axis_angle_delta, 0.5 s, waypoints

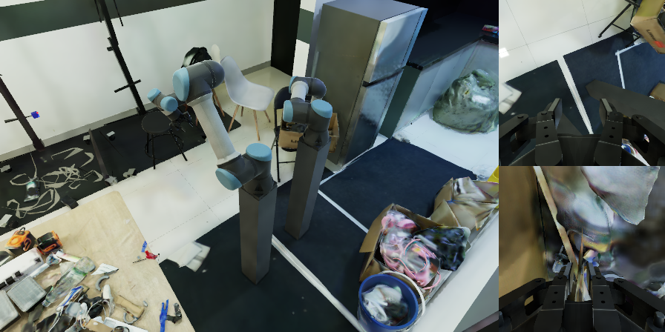R 522 -835 -226, 0 1 -100, -56 83 1, 18. L 617 219 231, -24 -44 -87, -41 -76 50, 46. Camera -627 962 1265, 50 -51 -70, -72 -69 0

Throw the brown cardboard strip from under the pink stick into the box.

right position: 0.1 0.0 3.8; rotation: -1.00 0.07 -0.04 0.6; gripper: 2.9
left position: 0.0 0.0 0.0; gripper: 4.6
